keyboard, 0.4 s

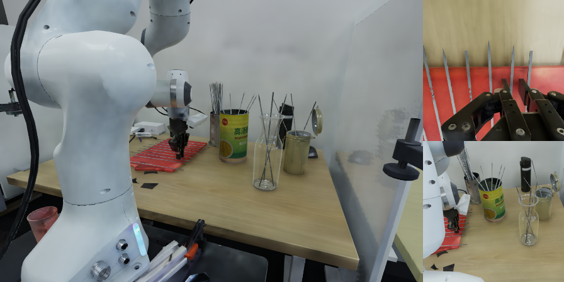R -135 350 880, 0 100 0, -37 0 -93, 20. Camera 386, 0 31 95, 100 0 0

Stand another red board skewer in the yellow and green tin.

> f8 s1
